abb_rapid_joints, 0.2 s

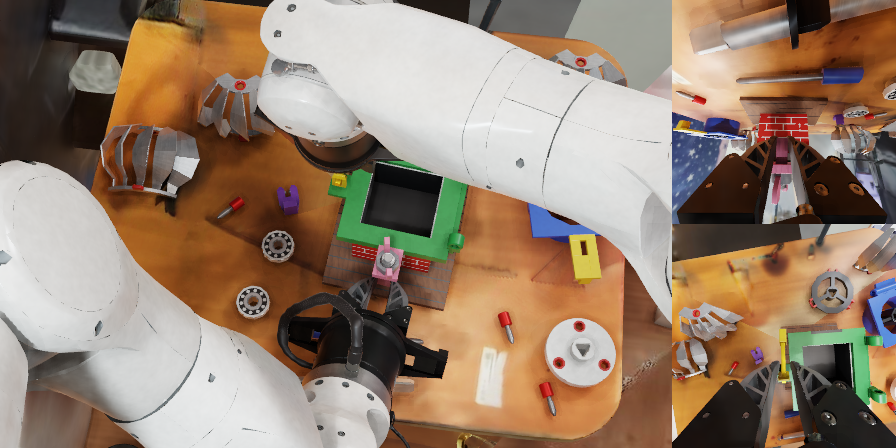R joints -18 -85 -9 -56 152 12 -68, 496 4 124, 19 -6 -98, -33 -95 0, 17. L joints 19 -89 58 -90 72 47 -60, 393 -34 70, 81 -22 -55, 27 96 0, 12. Camera 95 19 924, 39 -1 -92, -2 -100 0
T_ROB_R: MoveAbsJ [-18.0,-84.7,-9.0,-56.4,152.4,12.0,-68.0], vmax, fine, tool0;
T_ROB_R: g_MoveTo 16.8;
T_ROB_L: MoveAbsJ [19.1,-89.0,58.2,-89.8,72.0,47.4,-60.2], vmax, fine, tool0;
T_ROB_L: g_MoveTo 12.4;

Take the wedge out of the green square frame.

T_ROB_R: MoveAbsJ [-18.6,-85.6,-9.4,-54.2,151.9,13.1,-66.7], vmax, fine, tool0;
T_ROB_R: g_MoveTo 16.3;
T_ROB_L: g_MoveTo 0.0;
